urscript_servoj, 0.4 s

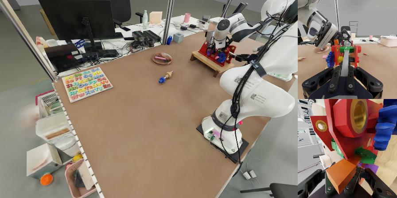R joints 54 43 5 -72 -37 80 -115, 444 -99 175, 19 -71 -68, 6 69 -72, 68. L joints -90 29 3 -115 84 111 -141, 265 -76 174, 94 -10 -31, -10 -99 1, 23. Camera 4 1086 669, 47 -45 -76, -62 -78 7
servoj([0.9478, 0.7525, 0.0886, -1.2482, -0.6414, 1.3939, -2.0045]) # right
rq_move(59) # right
servoj([-1.5666, 0.5019, 0.0577, -2.0019, 1.4718, 1.9366, -2.4527]) # left
rq_move(189) # left

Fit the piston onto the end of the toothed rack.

servoj([0.9366, 0.7423, 0.0884, -1.2568, -0.6489, 1.4198, -1.9970]) # right
rq_move(61) # right
servoj([-1.5749, 0.4919, 0.0518, -2.0141, 1.4652, 1.9342, -2.4497]) # left
rq_move(254) # left
